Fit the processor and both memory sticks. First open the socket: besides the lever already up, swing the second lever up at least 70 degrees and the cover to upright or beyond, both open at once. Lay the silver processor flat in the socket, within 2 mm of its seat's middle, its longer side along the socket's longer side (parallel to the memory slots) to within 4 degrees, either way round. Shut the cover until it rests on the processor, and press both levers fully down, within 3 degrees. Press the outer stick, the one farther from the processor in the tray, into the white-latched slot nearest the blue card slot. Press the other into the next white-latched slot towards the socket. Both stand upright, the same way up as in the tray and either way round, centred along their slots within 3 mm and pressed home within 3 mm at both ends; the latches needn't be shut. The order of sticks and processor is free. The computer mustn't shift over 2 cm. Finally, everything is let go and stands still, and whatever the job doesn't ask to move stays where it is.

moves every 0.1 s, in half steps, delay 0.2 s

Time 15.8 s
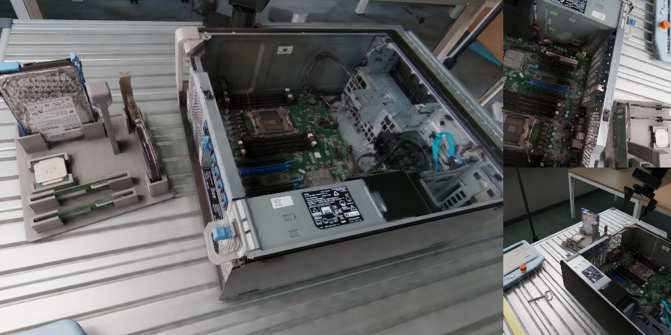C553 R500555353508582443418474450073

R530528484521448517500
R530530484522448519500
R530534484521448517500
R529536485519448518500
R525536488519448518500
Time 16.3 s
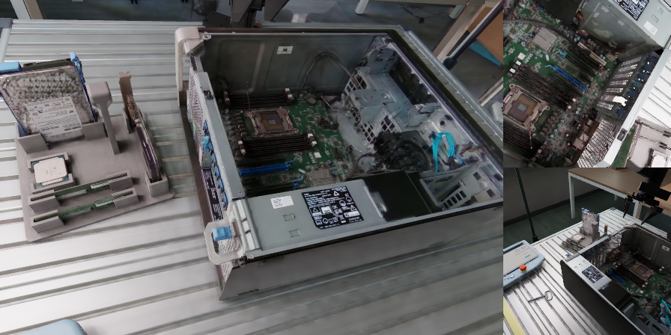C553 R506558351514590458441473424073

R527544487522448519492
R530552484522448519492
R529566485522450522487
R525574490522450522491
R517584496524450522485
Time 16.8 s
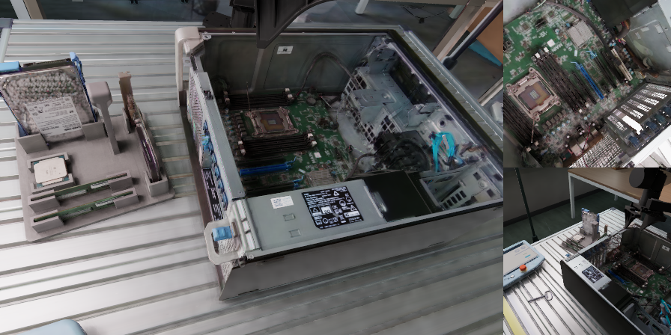C553 R512563348516595473471479407061

R509598503528450524493
R504608507528452524485
R501602509526458521493
R498588511522464519500
R497564509519474514500
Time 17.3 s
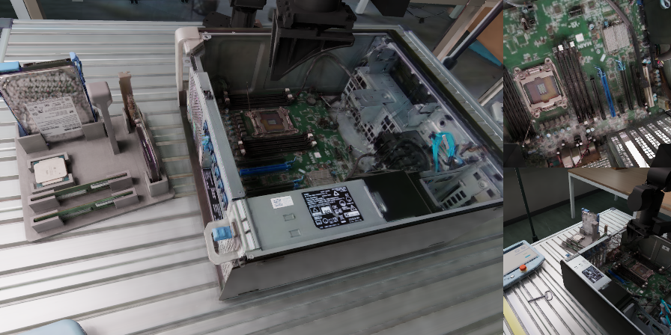C553 R516575347511598487502486401033

R497558509518478512488
R498558511518480512488
R497560514518482512500
R499560513517484510500
R497558514517486510500
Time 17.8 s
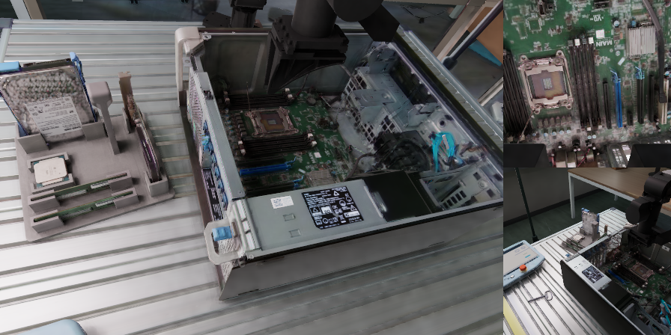C553 R517582347507599493517491402021

R497556514517486510500
R498556516517486510500
R498554516517486510500
R498548516516490509500
R496542515514494507500
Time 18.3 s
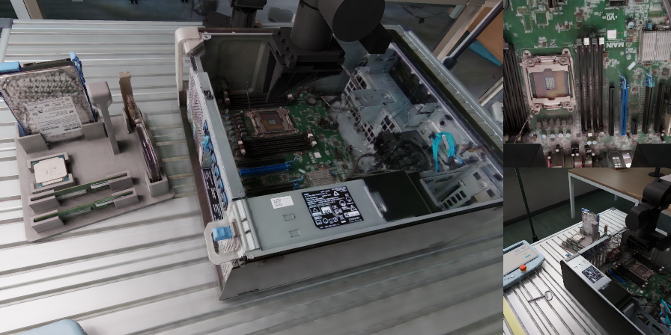C553 R517586347504600495525494403022

R496538515513496506500
R496538515513496506500
R497538517513498506500
R497538517513498506500
R497530514512498504500
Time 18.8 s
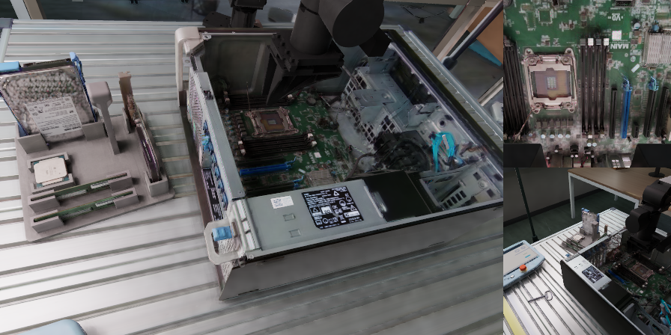C553 R517588347503600497528496404022

R500516507507498503500
R499504503
hold
hold
hold
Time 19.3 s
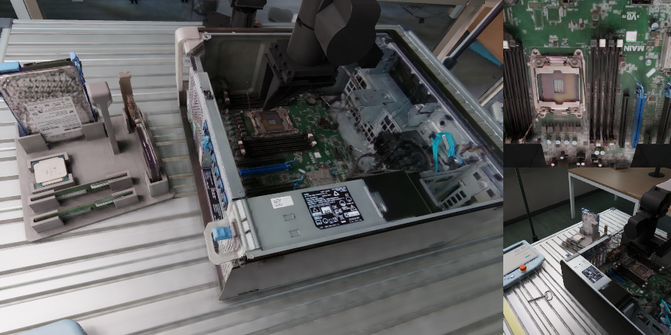C553 R517592348501600502529501404022

R501530504
R501560504
R502572506500502500500
R501564504
R499554503
R499546503
R500540500
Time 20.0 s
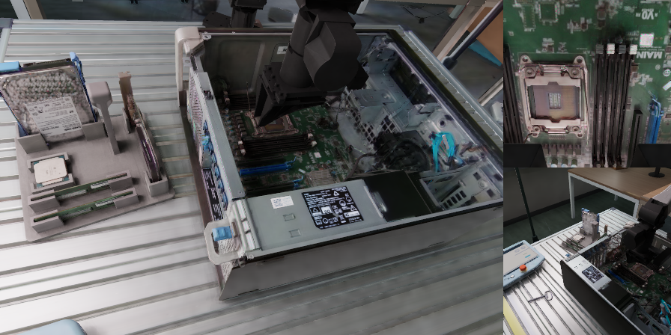C553 R517604349501600502529501404022

R500532500
R501526497
R500516500
R501514497
R501514497
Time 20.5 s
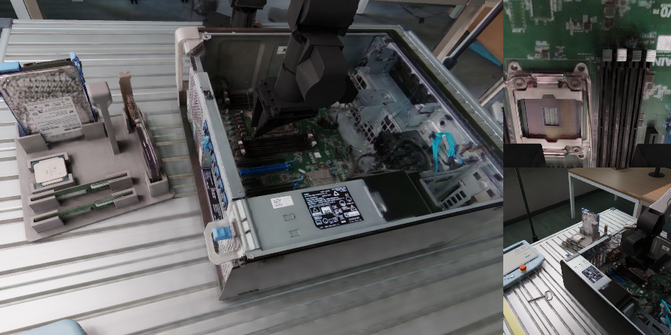C553 R517611350501600502529502404022

R501518497
R501520497
R501518497
R501514497
R502514499
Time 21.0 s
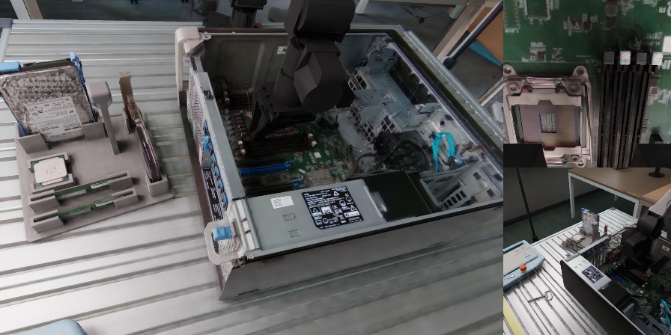C553 R517613350501600502529501404022

R502514499
R500514500
R500514500
R500514500
R500514500
R500514500
R500506500502504499478
R501500502502504499478
R499500506503504498493
hold
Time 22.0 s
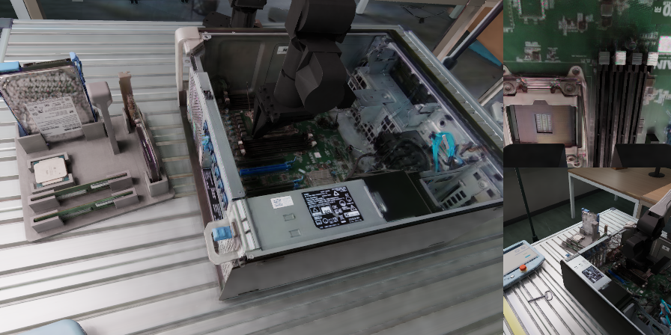C553 R517613349500600500530500404004

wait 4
R504478502
R509458503
R517440503
R522434507
R532432508
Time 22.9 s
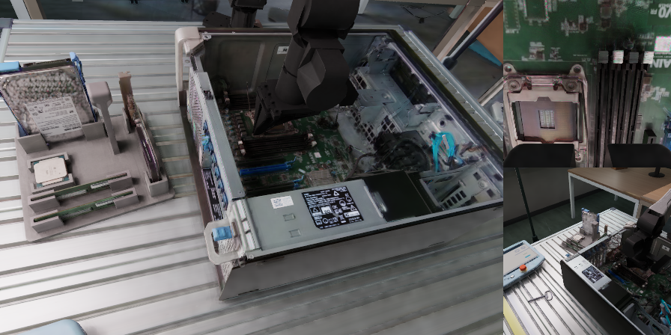C553 R517611349500600502529502404001

R538428510494504499499
R551428514493504497499
R559430516494504494499
R567436518494502492499
R574444517493502490499
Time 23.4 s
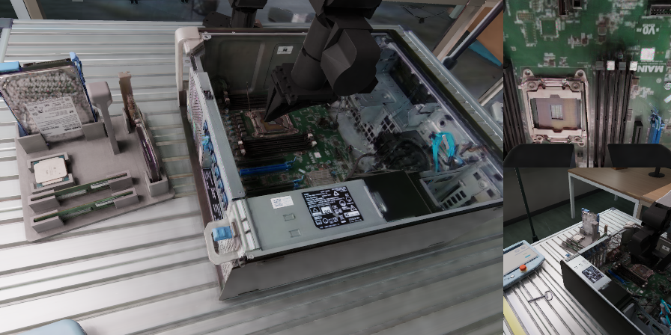C553 R521602350496600504528505404001

R578454520495502489499
R584460521494502487499
R587472521496502486499
R587480521496502486499
R566486516497502485499
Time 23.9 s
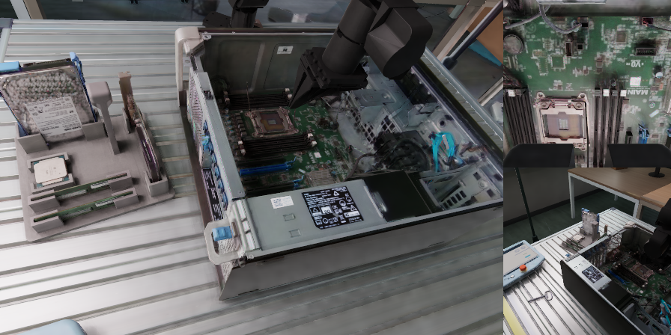C553 R532595354494600503528504404002

R544490509498502487499
R523490502499504488499
R517490500499504491499
R517490500499504491526
R517490500499502491526
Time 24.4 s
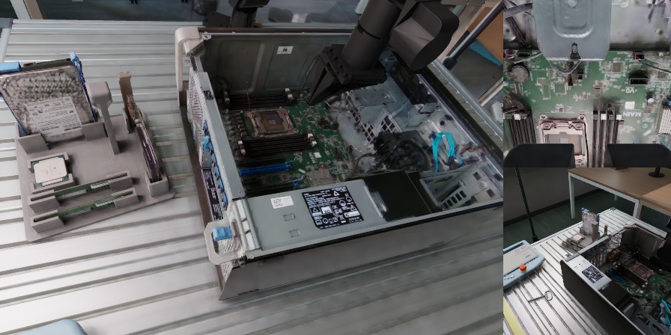C553 R539594356496600502529503404002

R515490497497502492520
R511488491495500496500
R503490491494498499500
R500492493
R492472496497504502500
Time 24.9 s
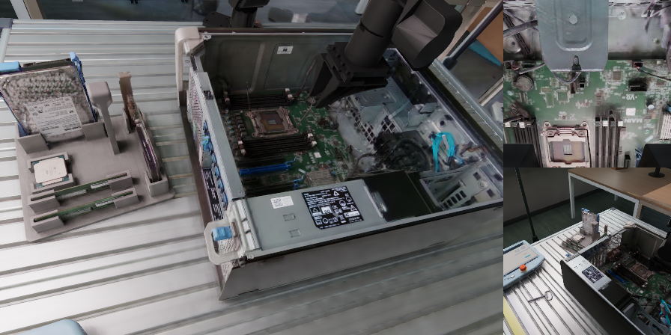C553 R542593357500600503526503404028

R486448497497510502500
R481454496496524501500
R473478496496538501500
R463496503498548501500
R456498503499554503500
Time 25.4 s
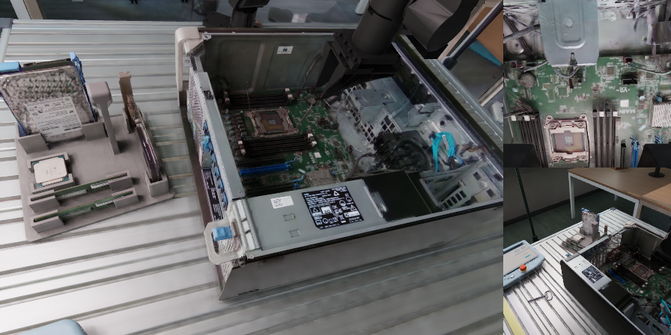C553 R542587357501600502521502402027

R453500502499556503500
R455502504499556503500
R456502506499556503500
R456504506501556502500
R458506506501556502500
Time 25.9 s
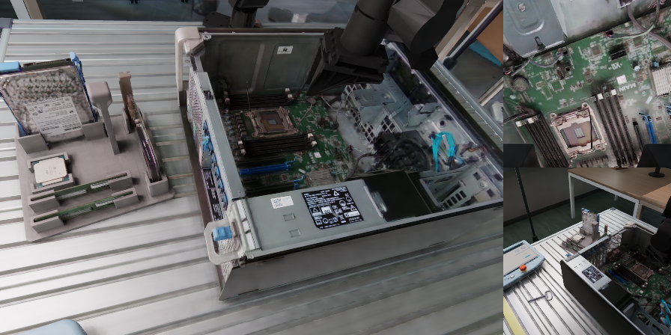C553 R535587357501600502490502401027

R460510505499556503500
R463512506499556503500
R464514507502556503500
R463520513504556502500
R463524513504556502500
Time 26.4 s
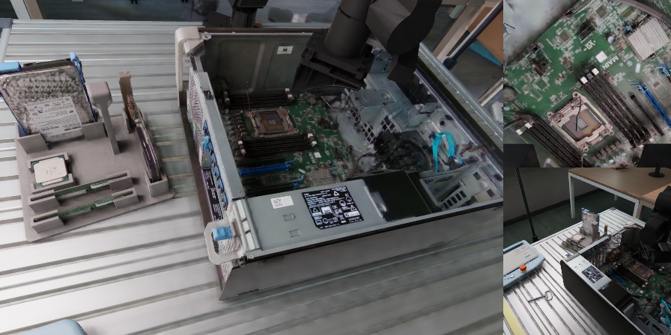C553 R530587357502600500458501409027

R464530515505556504500
R463532517505556504500
R467536515505556504500
R468540517505556504500
R472540516505556504500
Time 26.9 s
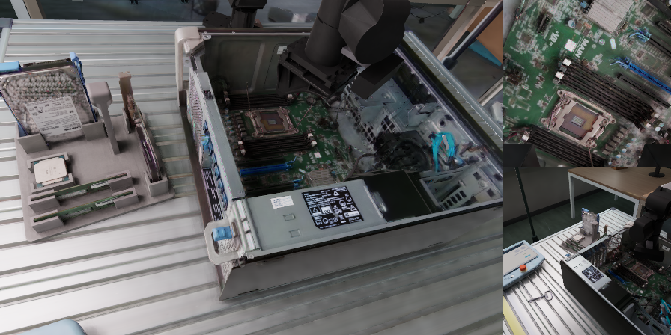C553 R525591358502600499430501428027

R475544517505556504500
R478544517505556504500
R476544518507556503500
R479534519507542503500
R481534515507528503500
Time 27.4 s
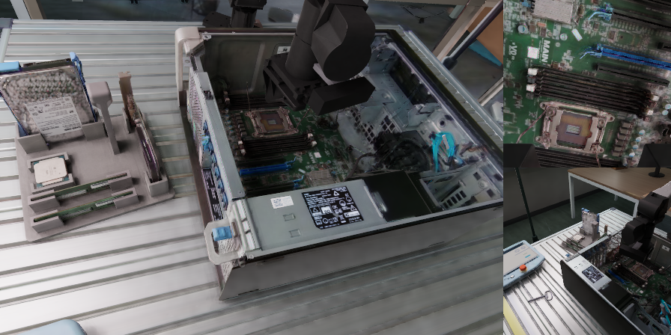C553 R522597358502600499411501455027

R486534514505518504500
R486534514505512504500
R484534516508510504500
R483534514507508503500
R482536512507508503500
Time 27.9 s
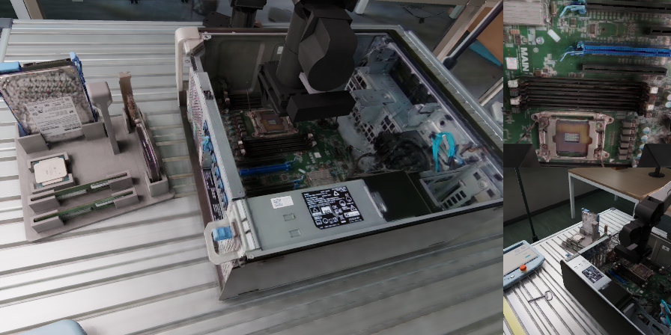C553 R522601359501600498405501468027

R481538515508508504500
R482532517508508504500
R482528517508506504500
R484524516508504504500
R483522514508504504500
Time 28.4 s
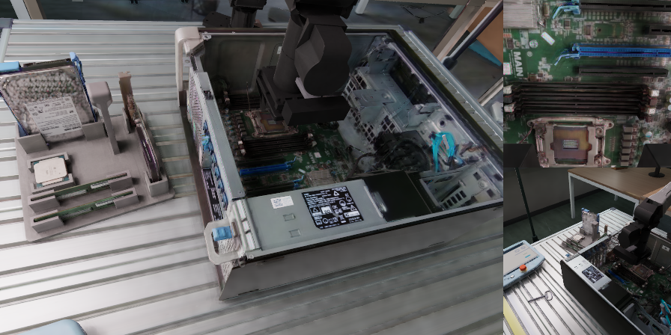C553 R521603359502600497404501471027

R483522514508504504500
R483522514508504504500
R486520512507502503500
R490512507
R495504503
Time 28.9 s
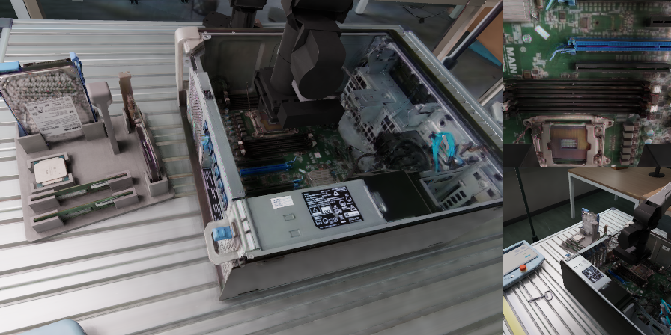C553 R520605360501600500404501472027

hold
hold
hold
R496514498
R495524496
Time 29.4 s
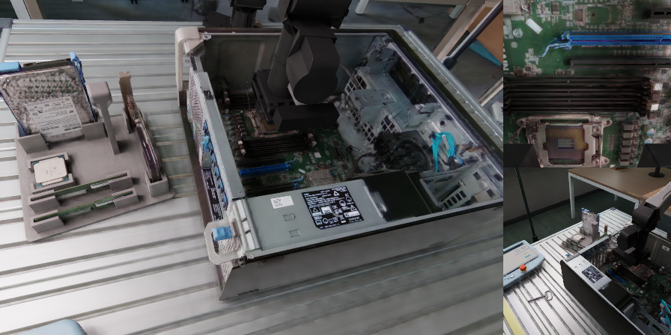C553 R520606361500600501404501472027

R494524499
R496524501
R497522499
R497520499
R498514501
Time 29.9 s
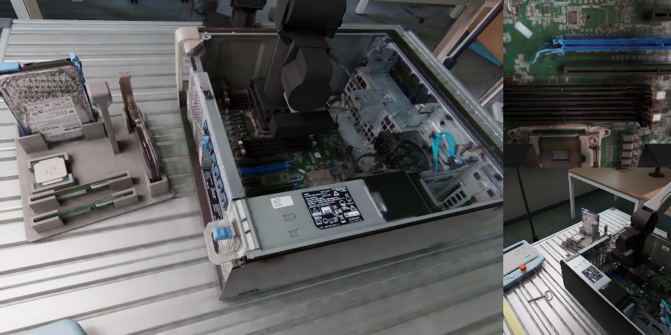C553 R519610360500600500404500473027

R498514501
R498516501
R498518501
R499516503
R498510501
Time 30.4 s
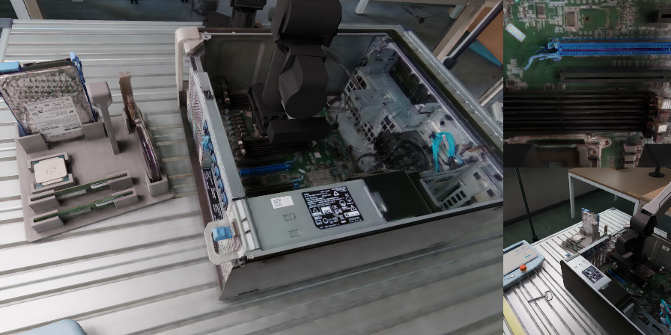C553 R519614360500600500404500473027

R498504501
hold
R498504501
hold
R498504501
R498504501
R498504501
R498504501500500500480
R498504501500500500480
R498504501501500502492
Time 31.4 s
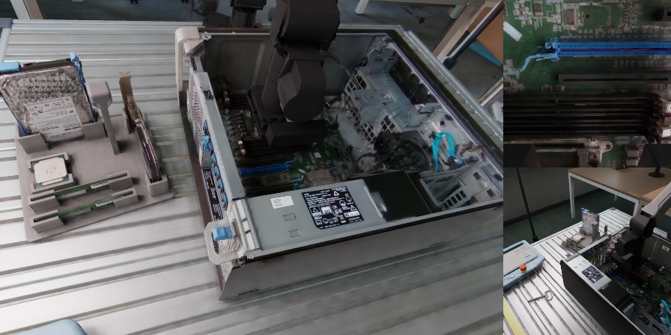C553 R519615360500600501404501473022

R498504501501500502493
R498504501501500502493
R498504501501500502493
hold
R498504501
R500492500500500507490
R502482499497500514490
R502474499493500526490
R501466497490502538490
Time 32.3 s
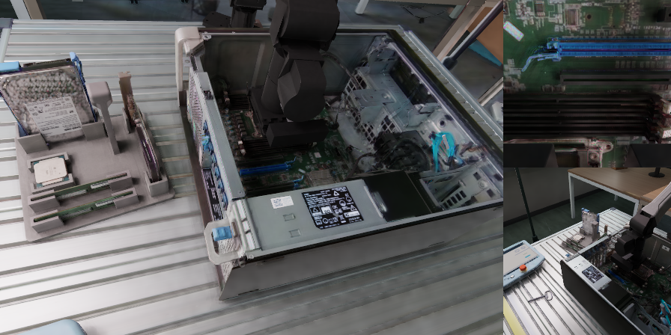C553 R519615360500600500404501472015

R502460496485504546490
R505456497484504547490
R509454499481504544490
R513452498482506541490
R513460498486504526490
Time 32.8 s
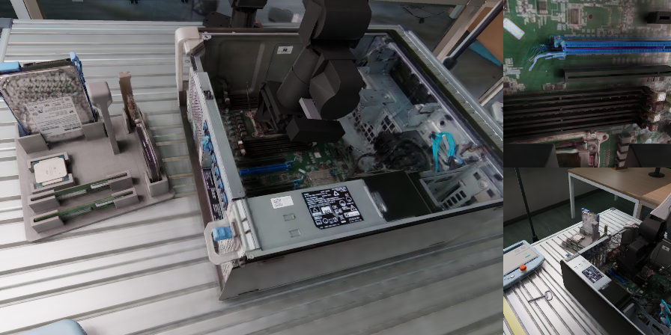C553 R519612360475597495408475471014

R511468498492504513490
R511474498494504502490
R511476498496504498490
R511476498496504498517
R509476496496504498517
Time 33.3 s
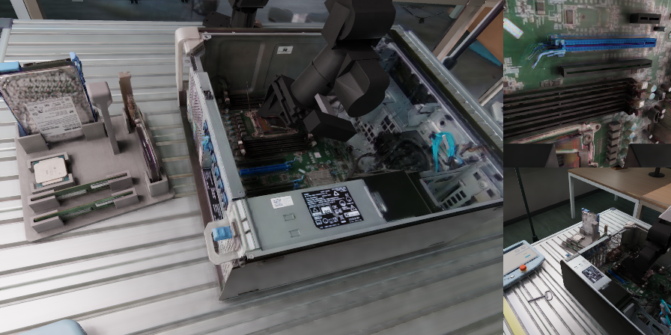C553 R520609360461591490413459472014

R508480497496502498515
R511488488492500496500
R511490491495498496500
R507490493
R505492497
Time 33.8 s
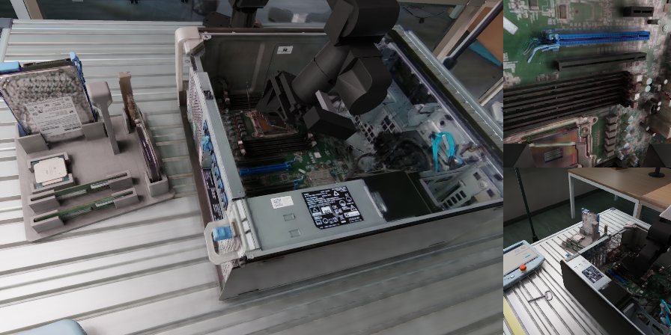C553 R520607361460591492412459475031

R502500499502498482500
R500506500507498467500
R500512500510498454500
R493518507515498451500
R496524512518496447500
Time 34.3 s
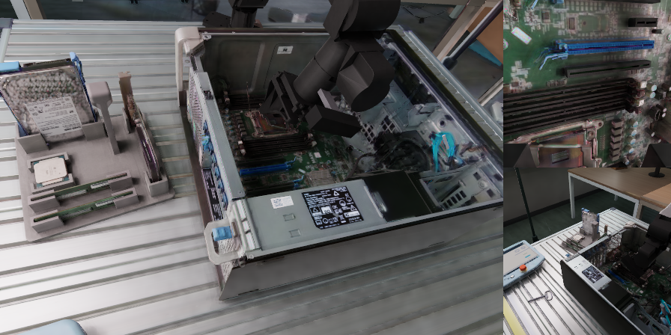C553 R521607359468594491409467475031

R503526515521494445500
R507520517515494458500
R508516516511494473500
R508514516507494486500
R504514514506496491500
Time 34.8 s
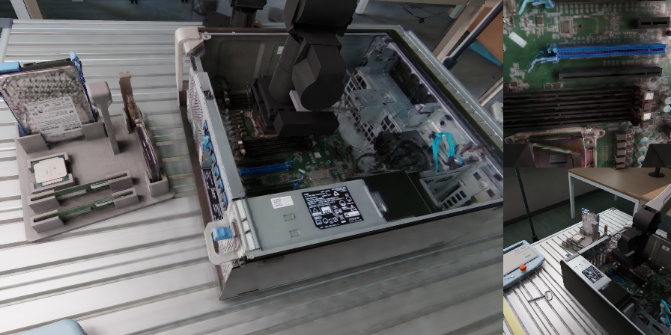C553 R519609358495600498403494475031

R500514514507496496500
R497514514505498497500
R496512512
R496508508
R495502503
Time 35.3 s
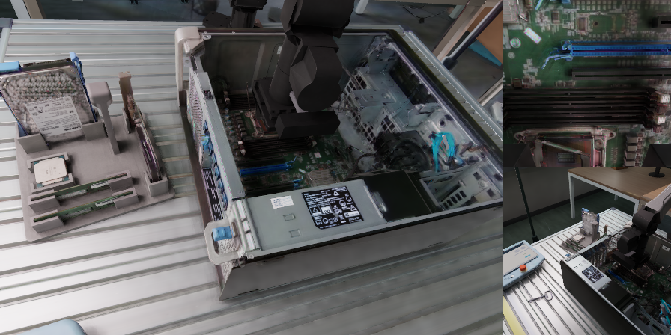C553 R521610360499600500404499472031

R496502501
hold
hold
hold
hold
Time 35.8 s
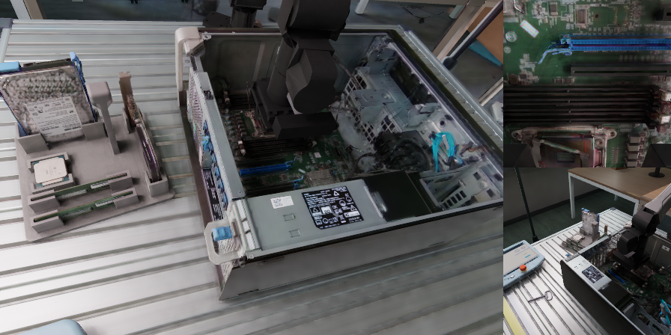C553 R520611360500600501404500473031

R508498502
R519496504
R527490508
R533486509
R536478510494500499500
R537472509491500497500
R542470513483500492500
R544474516476502490500
R551474521471502486500
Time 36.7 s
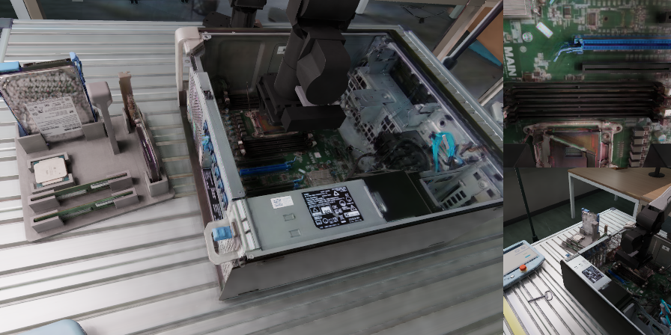C553 R523608361499600496404498472031

R557472527467502483500
R563476533467500483500
R559480535467500483500
R554486531481502489500
R547490526494504494500
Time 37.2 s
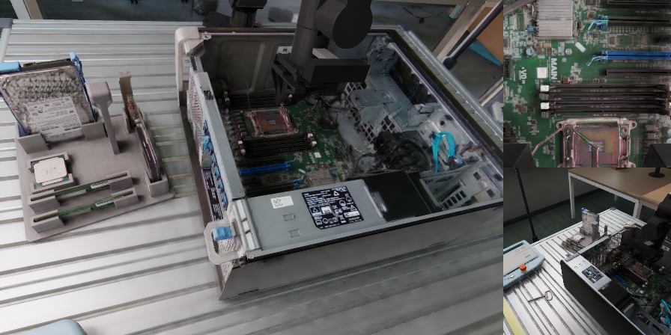C553 R530602363507595469404497471031

R542496515
R527500511
R522500507
R519500507
R522500507
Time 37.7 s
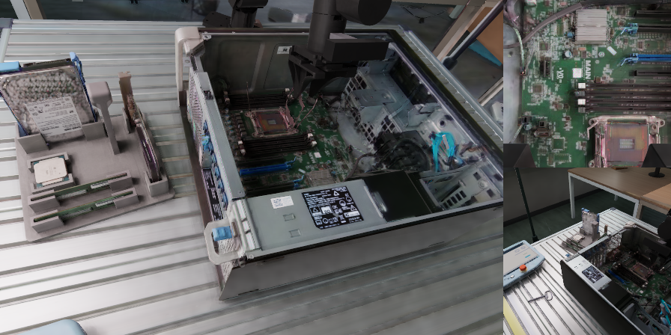C553 R538600367512592463404501471031

R523500506
R522500504
R522500504
R518500502
R512500499
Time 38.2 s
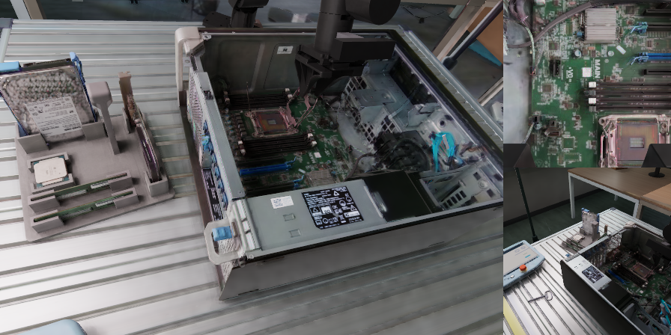C553 R542600368511592463404501471031

R508500497
R508500497
R508500497
R508500497
R507500496
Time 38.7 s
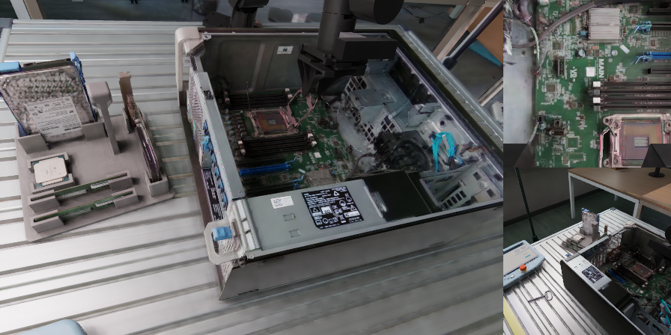C553 R543600369511592463404501472031

R506500494
R504500495
hold
hold
hold
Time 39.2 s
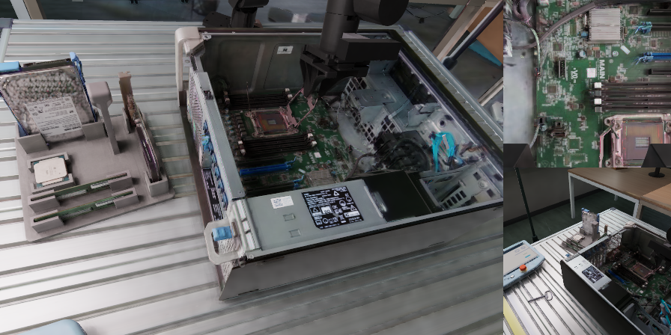C553 R544600369510592463404500473031

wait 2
R499462491
R499424484
R498388461493506497500
R492376445491510497500
R468386437492518498500
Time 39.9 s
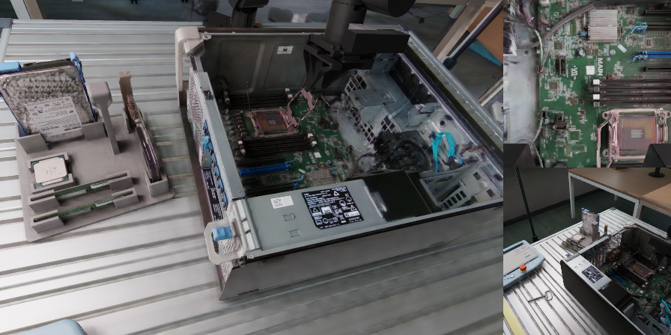C553 R544592368508594466404499473031

R443400433493524500500
R425434442493530500504
R418462449493534500500
R422482466497532502500
R419494470498532501500
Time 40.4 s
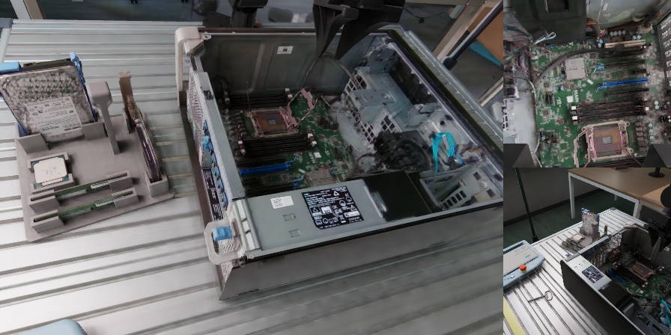C553 R536570356505591459401499486032

R415498470497530502500
R408498470496530501500
R431498476497522502500
R432498474496522501506
R429498470494524502506
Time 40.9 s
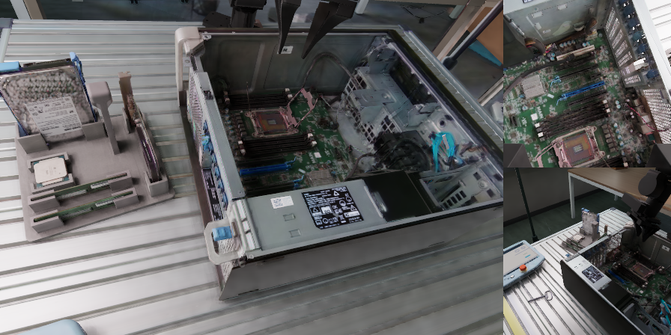C553 R520568351495591458400498507034

R413496467493528500500
R431498472494522502500
R432496474494522502500
R428496471496524501500
R413496467493528500500
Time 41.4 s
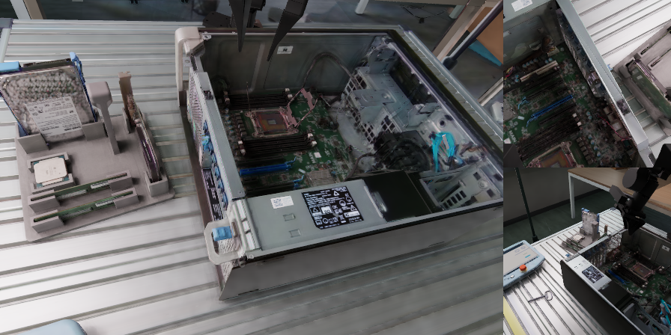C553 R507567346488590457402497521040

R427500477496524501500
R428502479496524501505
R426500473496524501505
R411500468494528502500
R428502479496524501500
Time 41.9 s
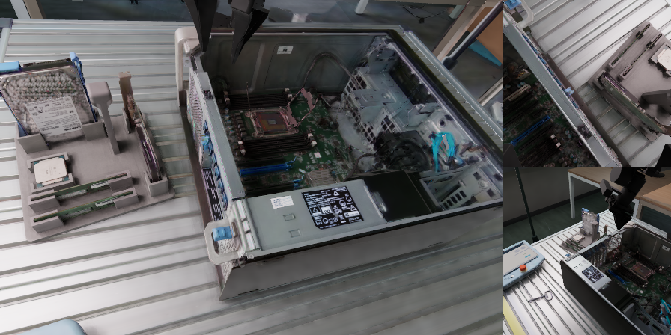C553 R494567341482588457407498536043

R431508479498524501500
R429512473496526501500
R416516468496530501500
R429516480498524501500
R431520476497524502500
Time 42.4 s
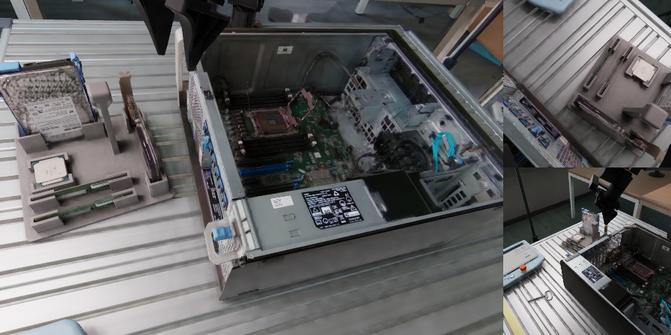C553 R480567335474587458414499550044

R431524469496526501500
R421528461496530501500
R433528472497526499500
R436534476496526501500
R435534471489528502500
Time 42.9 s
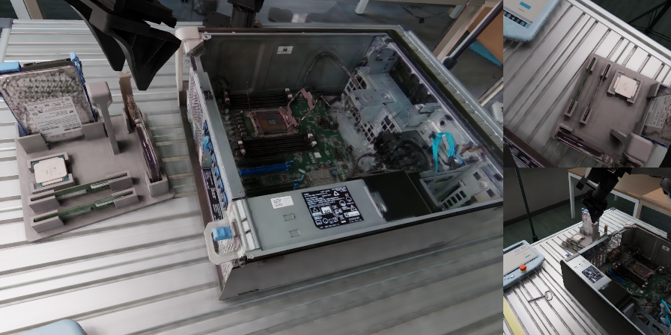C553 R467572327467586460423500563044

R426536461486530504500
R441530477492524503500
R439538481492526503500
R434540474488530503500
R424548469485534503500
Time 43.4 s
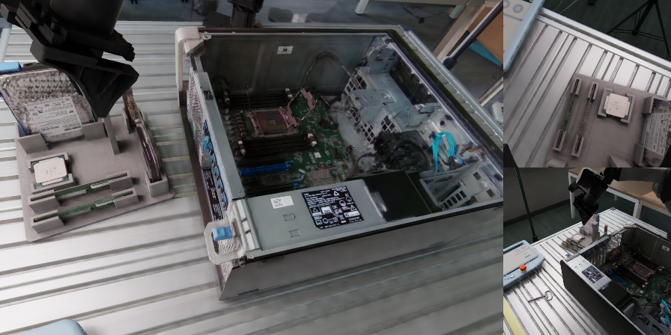C553 R457578321460583462433502574044

R422570485493532500500
R423580494497530499500
R432578502501526497500
R451564509503520498500
R462564516507516496500
